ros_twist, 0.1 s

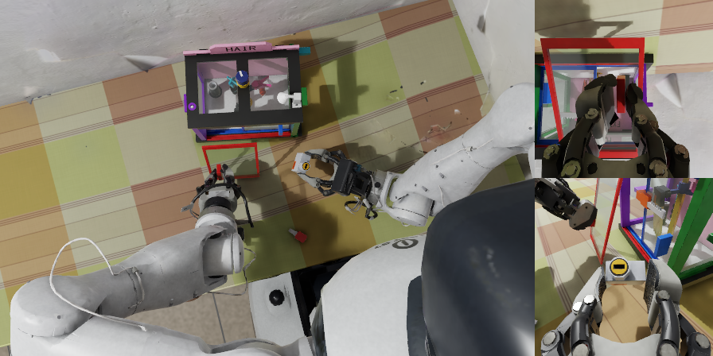R 309 69 97, 54 83 -10, 84 -55 -1, 45. L 334 256 84, 65 -12 -75, 19 98 0, 10. Camera 209 171 1185, 8 -1 -100, -25 -97 -1

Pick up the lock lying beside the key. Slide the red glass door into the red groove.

right_twist: {linear: {x: 0.000, y: 0.000, z: 0.000}, angular: {x: 0.00, y: 0.00, z: 0.00}}
right_gripper: {position: 0.000}
left_twist: {linear: {x: 0.121, y: -0.022, z: -0.025}, angular: {x: -0.04, y: -0.45, z: 0.01}}
left_gripper: {position: 0.000}
